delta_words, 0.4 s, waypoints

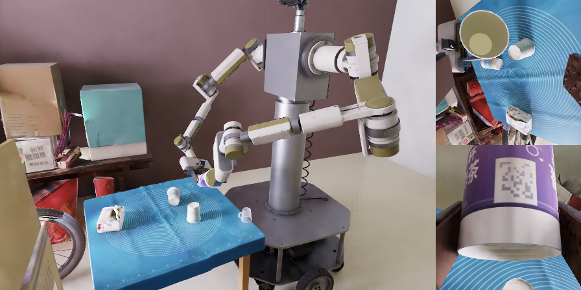R -64 599 1165, 32 15 -93, -88 -33 -36, 60. L -4 467 976, -16 77 62, 7 64 -77, 84. Camera 783, 0 34 94, 100 0 0

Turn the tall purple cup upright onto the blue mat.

R left 16 up 6 away 1 tipaway 3 cw 16 tipright 31 close 41 L left 58 down 37 away 53 tipaway 15 ccw 1 tipleft 7
